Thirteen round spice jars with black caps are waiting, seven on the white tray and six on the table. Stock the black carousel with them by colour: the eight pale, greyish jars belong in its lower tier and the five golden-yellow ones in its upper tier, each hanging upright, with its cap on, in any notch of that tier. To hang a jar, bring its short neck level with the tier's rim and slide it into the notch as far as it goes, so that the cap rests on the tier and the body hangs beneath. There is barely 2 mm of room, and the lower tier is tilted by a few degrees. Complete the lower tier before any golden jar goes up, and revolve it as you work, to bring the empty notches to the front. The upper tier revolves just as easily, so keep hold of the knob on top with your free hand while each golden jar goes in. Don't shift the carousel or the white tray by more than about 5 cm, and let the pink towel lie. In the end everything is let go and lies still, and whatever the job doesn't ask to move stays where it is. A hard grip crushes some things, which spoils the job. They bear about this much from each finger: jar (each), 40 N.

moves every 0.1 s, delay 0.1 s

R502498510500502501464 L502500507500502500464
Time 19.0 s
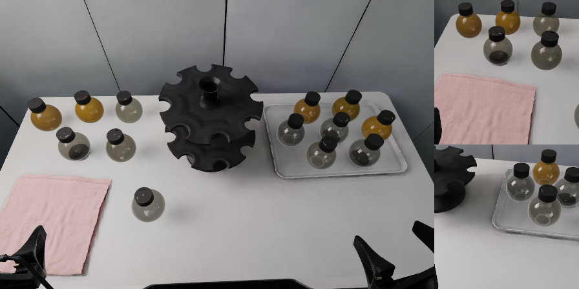C557 R570609280481547586598501522100 L422604278487546588599500514100

R505495520499503501464 L503501515500504500464
R508494533499505501478 L506502524500506500479
R510495541499506501500 L509503531500508500500
R512496543500507501500 L510504532500509500500
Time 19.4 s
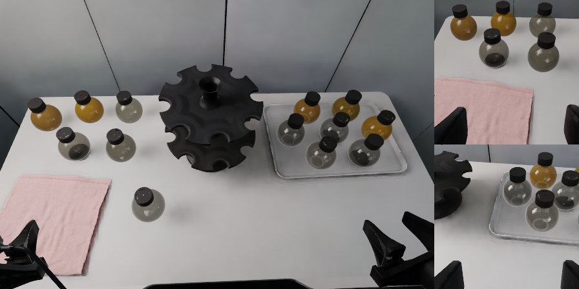C557 R571607288482548586598503518065 L423605284490547588599501510065

R512499542500506500500 L515507535500511500500
R511501540500506500500 L519510537500512499500
R509503533500505500500 L518509533500510499500
R508506535500504499500 L520511529500510499500
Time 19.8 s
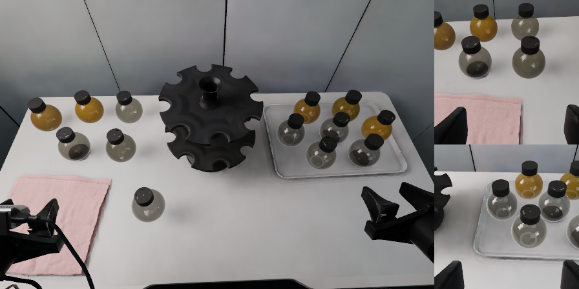C557 R574607301488548587599504512065 L427609295501548588600502498065

R508509539500504499500 L522513528501510499500
R509511541500505499500 L523515527500510499500
R508514541500504499500 L525516524501510499500
R506517541501503498500 L526518521501510499500
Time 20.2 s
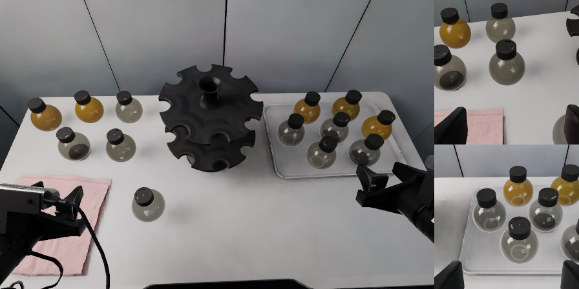C557 R577610313493550587600504506065 L434614303512549586599501486065

R505519541501503497500 L526519520501510499500
R503513528 L518512514500506499500
R502515526 L520514511500507499500
R501521528 L525520509500509499500
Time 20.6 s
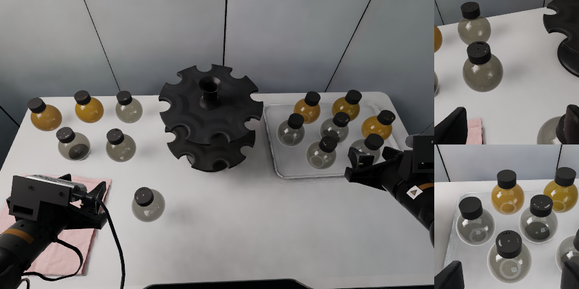C557 R579615324496550587600502503065 L441620308520549585597500477065

R500524529500500498500 L526523508500510500500
R499527528 L527523505501510500500
R498528526 L526521502501509499500
R497528523 L524520500501509499500
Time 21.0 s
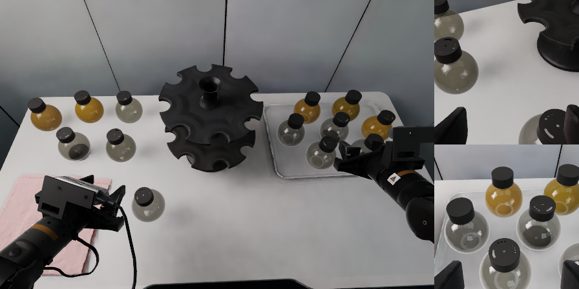C557 R579625333497551586600501503065 L449628309530550581593501465065

R498522518 L518515500501506499500
R497518513 L514512499501504499500
R497516510501498500500 L511510499500504500500
R497516507 L509509498500503500500
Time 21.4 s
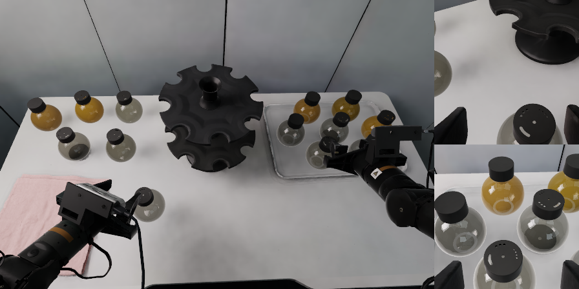C557 R578632339497551586600500503065 L454633309536549579591501458065

R496513506 L508508498500503499500
R498511505 L508507498500503499500
R498510504 L506506498
R499510503 L507505498500503500500
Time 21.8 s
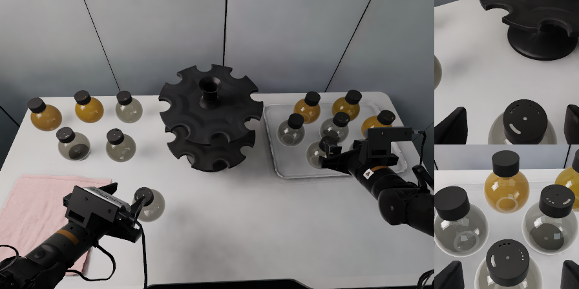C557 R577636341496551586600501504065 L457635308539549578589501455065

R499510503 L506506498
R499510503 L506506498500502500500
R499507501 L504504499
R499504500 L502502500
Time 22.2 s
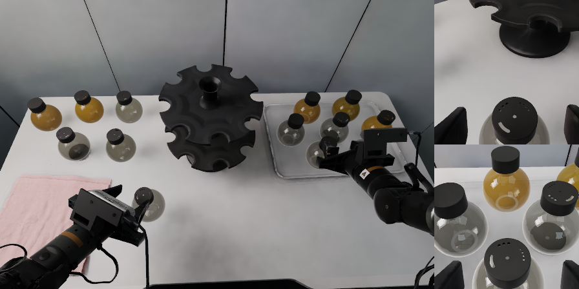C557 R577638342496551586600501504065 L458636307541549577588501453065

R499503499
R499503499
R499503499
R499503499
R499502499
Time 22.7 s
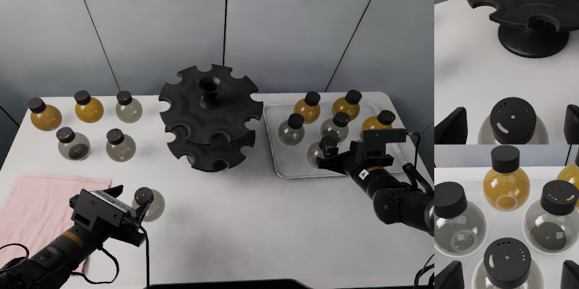C557 R577639342496551586600501504065 L459637307541549577588501453065

hold
hold
hold
hold
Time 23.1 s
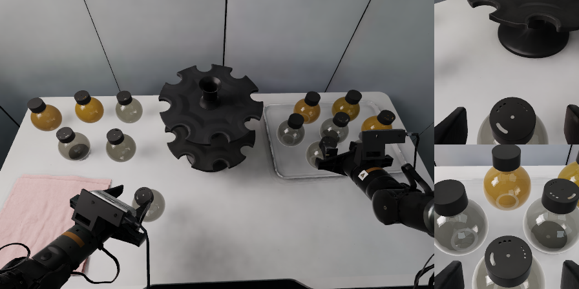C557 R577639341496551586600500504065 L459637307541549577588501453065

R498505506500499500500
R497510511
R497512516
R497510520502499500500
R498507520503499500500
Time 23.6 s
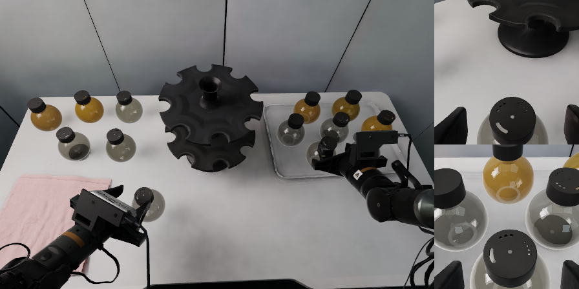C557 R576644344496553585600500505065 L459637307541549577588501453065

R498506518
R499503514
R499501511
R499498508
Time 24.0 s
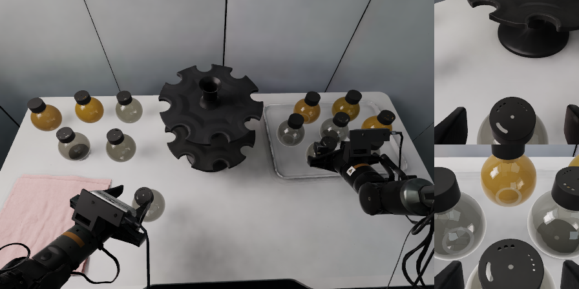C557 R576648348496552585600500505065 L459637307541549577588501453065

R499496506
R499495505502500500494
R499495504502500500494
R500496504502500500489
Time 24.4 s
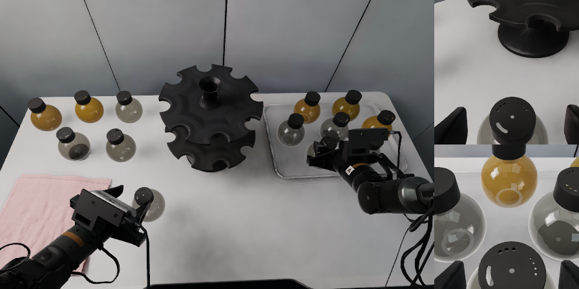C557 R576648349495552586600500505059 L459637307541549577588501453065

R500496504501500500489
R500497503501500500489
R501498502500500500489
R501500500500500500489
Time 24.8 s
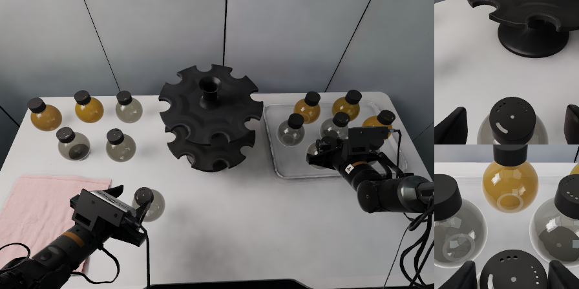C557 R576647350495550586600500505043 L459637307541549577588501453065

R501500500500500500489
R500500500500500500489
R500500500500500500494
R500500500500500500494
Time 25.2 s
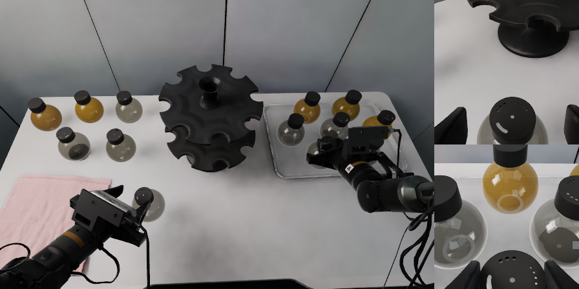C557 R576647350495550586600500505041 L459637307541549577588501453065

R500491500500500500494
R500481500500500500505
R495465498500498500500
R490453496500497501500
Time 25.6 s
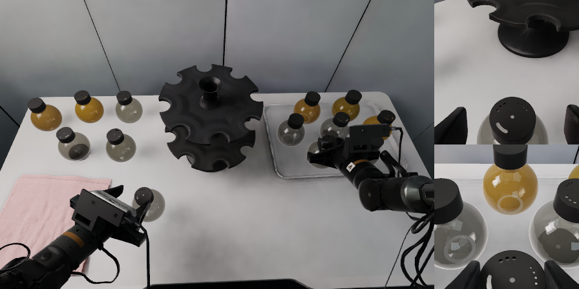C557 R576642349495551586600500506041 L459637307541549577588501453065

R477463491500493501500
R465478486500490502500
R459489483500488502500
R471494487500492501500
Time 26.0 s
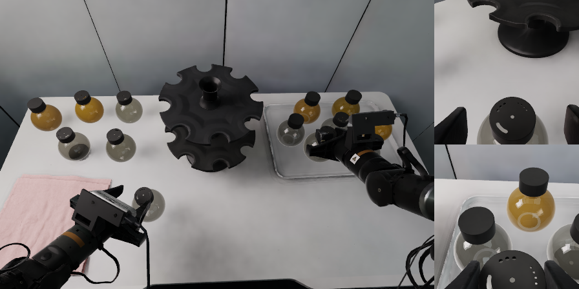C557 R566632347486550585599502515041 L459637307541549577588501453065

R472501486499492501500
R468505485499491502500
R461507483499489503500
R471504487500492503500
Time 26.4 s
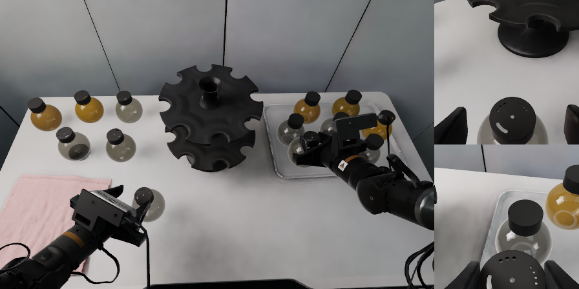C557 R556634342477552582597503525041 L459637307541549577588501453065

R470506490501492502500
R467510491501491502500
R466512490500490502500
R472511491500492502500
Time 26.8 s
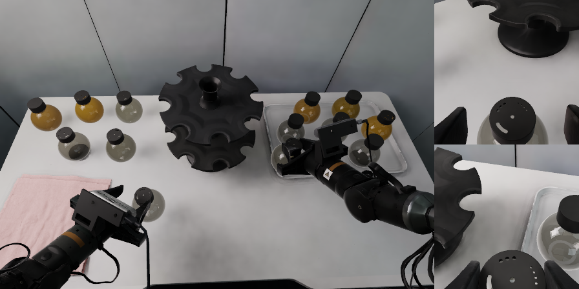C557 R545636339467551580593505536041 L459637307541549577588501453065

R477509494500494501500
R480508496500494500500
R483507498500495500500
R485505499501496501500
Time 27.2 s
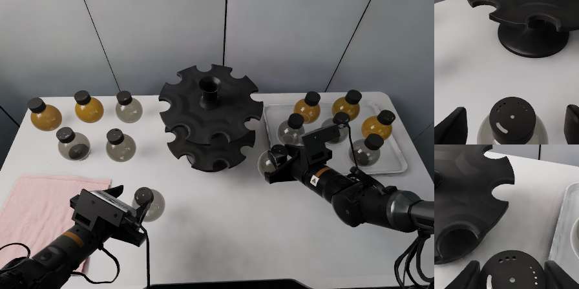C557 R539640337462552576591506541041 L459637307541549577588501453065

R487502501502497501500
R488500501502497501500
R489500501502498501500
R489500501501498501500
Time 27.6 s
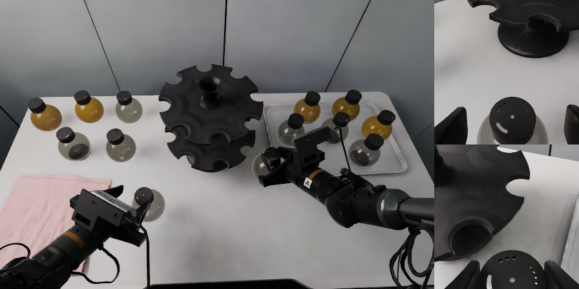C557 R535641337459552575589506545041 L459637307541549577588501453065

R489500502
R493499502
R496498502
R498498502
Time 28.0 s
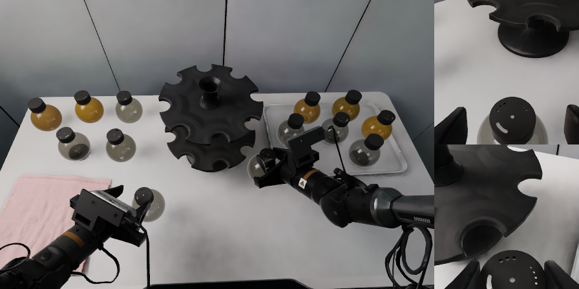C557 R533642337458552574589506546041 L459637307541549577588501453065

R498498502
R498498501
R498497501
R499497501
hold
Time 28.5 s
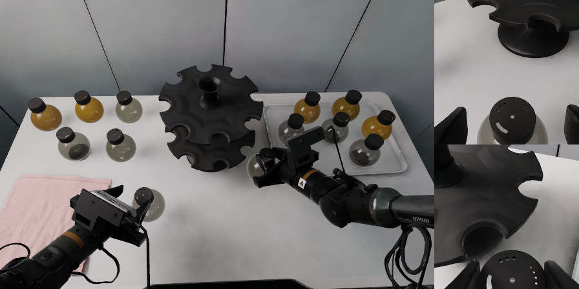C557 R533642337458551575589506546041 L459637307541549577588501453065

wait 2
R495499504501499501500 L501506502498500500500
R490498507502498502500 L501511505
R487498509502498503500 L503515508497501500500
R485498509502498503500 L504516510
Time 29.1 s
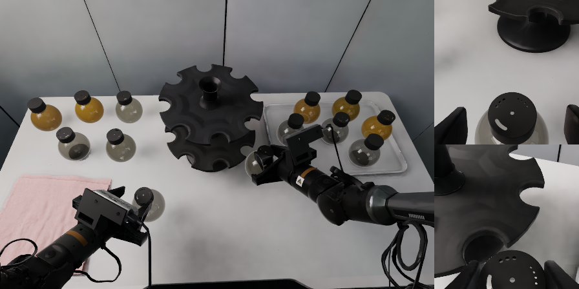C557 R531641339457549576588507546041 L459640309540552575588500453065

R486499507501498502500 L506515510
R488500506 L506512510
R489500506500498501500 L505509509
R488499507 L504506508
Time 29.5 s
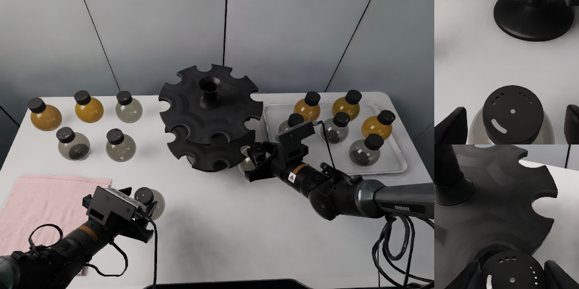C557 R527642341455548575588507548041 L460647311541554573588499452065

R488498507501498501500 L503504506
R487497507 L502502506
R489496506 L502499505
R489495506501498501500 L501498504
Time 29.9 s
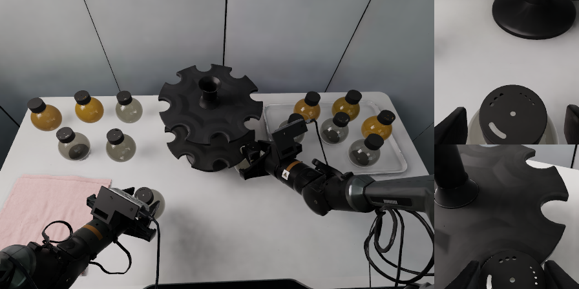C557 R523643343454549574587507549041 L461649312541554573588499452065

R493499505501498499500 L501497504501500500494
R495502503500498498500 L500497504501500500494
R497502501 L500497504501500500489
R498501500 L501498502500500501489
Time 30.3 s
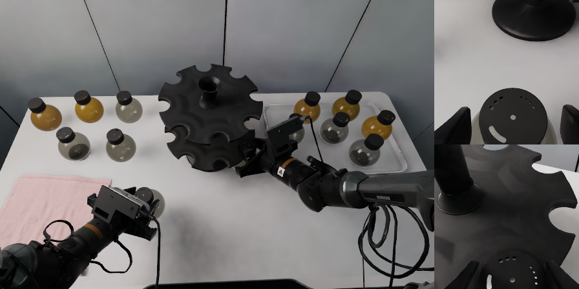C557 R522643345453549574586506550041 L461649312541554574588499452055

R499501499499499499523 L501498501500500501489
R499501499499499499523 L500498501500500500489
R499502499499499499513 L500493500501500500489
R500503498 L500488500501500499489
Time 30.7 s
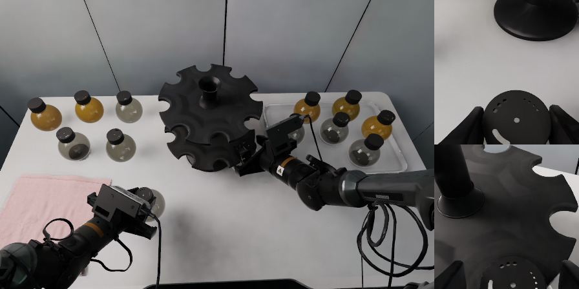C557 R522642345453548574586506550063 L461648313540554574588500452041

R504498492 L500483500500500500489
R508492486 L501480501500500500494
R519482479499501500500 L502476500499500500494
R528475474499503500500 L502473500499500500494
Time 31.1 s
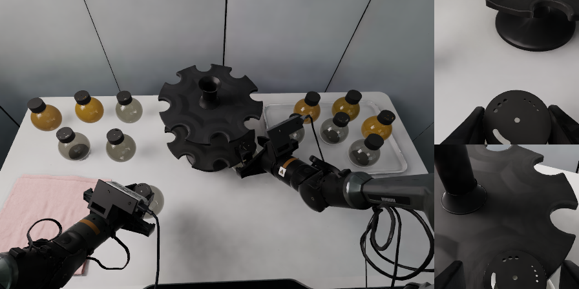C557 R523640342453549573586506551063 L461642313540553574588500452041

R536480487499506499500 L507475502499502500505
R542488503499510498500 L511478504499503501500
R541495511499511498500 L513482504499504501500
R539501516500511497500 L518493506499506502500
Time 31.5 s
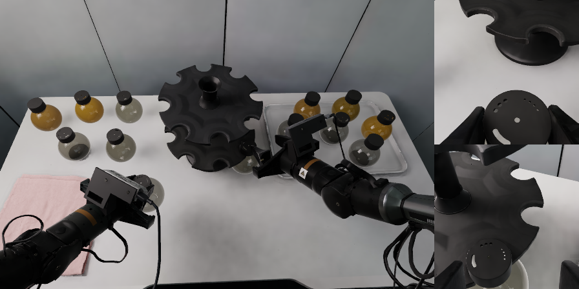C557 R534634341459549577589505544063 L463634315541555573587500451041

R538504522500511497500 L521505508498506503500
R535505524500511498500 L523511509498506503500
R534507527500511498500 L523512511499505502500
R532507526500510499500 L521508513500504501500
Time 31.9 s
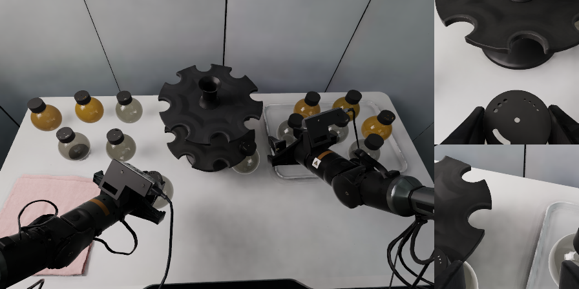C557 R545635348469550581594502535063 L470637317544558568583502445041

R529506524500509499500 L518505514501503500500
R523504520501507500500 L515504511
R518502517501506500500 L513502509
R516502514501505500500 L511500509501502499500
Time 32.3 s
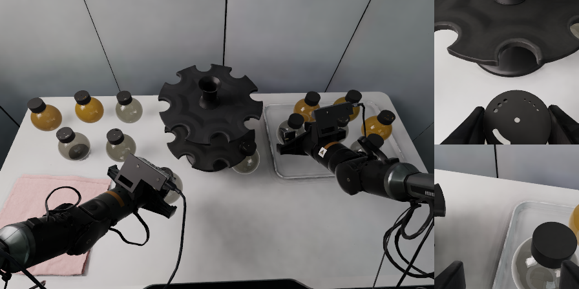C557 R552637354476551583596501527063 L474639321545559567582503443041

R514502512501504500500 L509499508
R513502511501504500500 L508499507
R511501510501503500500 L507499506
R510501509501503500500 L506499507
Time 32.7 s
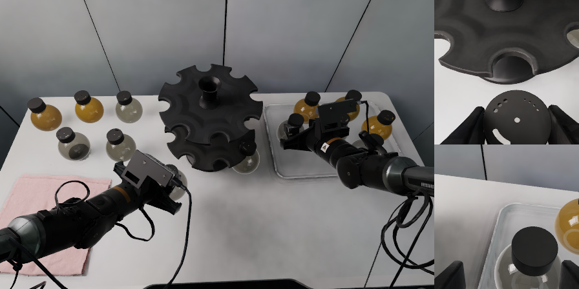C557 R556638357479551583597501523063 L476639323546558567581503442041

R510501508501503500500 L506499506
R510501508501503500500 L506500506
R509500507 L506500505
R507499505 L505500503
